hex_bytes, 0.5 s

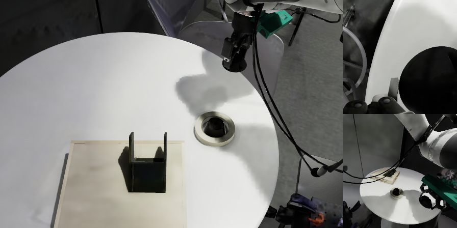R 190 798 863, -13 98 -16, -66 -20 -73, 69. Camera 884, 0 77 64, 100 0 0

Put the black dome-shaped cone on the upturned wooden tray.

76ACFD56882C80A803A9F
